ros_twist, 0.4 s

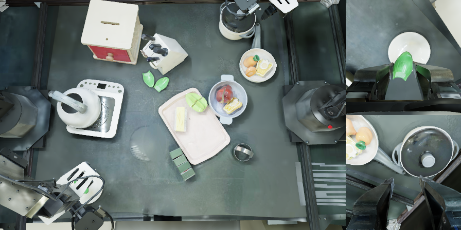R 278 -271 140, 2 1 -100, 85 52 2, 37. L -202 238 71, -1 0 -100, -73 68 1, 28. Camera -141 -11 708, 20 -1 -98, -2 -100 1

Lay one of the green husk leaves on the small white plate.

right_twist: {linear: {x: 0.000, y: 0.000, z: 0.000}, angular: {x: 0.00, y: 0.00, z: 0.00}}
right_gripper: {position: 0.038}
left_twist: {linear: {x: -0.001, y: 0.003, z: -0.010}, angular: {x: 0.00, y: 0.00, z: 0.00}}
left_gripper: {position: 0.016}
